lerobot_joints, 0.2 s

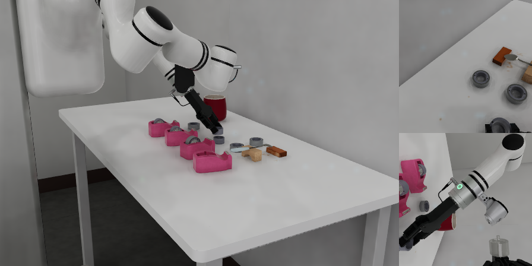R joints 18 89 59 74 -30 42 -199, 410 -51 244, 45 87 -18, 9 15 98, 3. L joints -39 -105 -49 -70 138 -35 -4, 449 26 49, 46 -45 -77, -71 -71 -1, 34. Camera -184 -1149 440, 42 86 -29, 90 -44 0
{"right_j1.pos": 17.9, "right_j2.pos": 89.3, "right_j3.pos": 59.4, "right_j4.pos": 74.3, "right_j5.pos": -30.2, "right_j6.pos": 41.7, "right_j7.pos": -199.2, "right_grip.pos": 5, "left_j1.pos": -38.8, "left_j2.pos": -104.7, "left_j3.pos": -49.0, "left_j4.pos": -70.1, "left_j5.pos": 138.3, "left_j6.pos": -35.3, "left_j7.pos": -3.9, "left_grip.pos": 55}

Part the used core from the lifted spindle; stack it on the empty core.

{"right_j1.pos": 17.9, "right_j2.pos": 89.3, "right_j3.pos": 59.4, "right_j4.pos": 74.3, "right_j5.pos": -30.2, "right_j6.pos": 41.7, "right_j7.pos": -199.2, "right_grip.pos": 0, "left_j1.pos": -39.7, "left_j2.pos": -106.1, "left_j3.pos": -48.6, "left_j4.pos": -67.1, "left_j5.pos": 137.6, "left_j6.pos": -33.4, "left_j7.pos": -2.9, "left_grip.pos": 50}
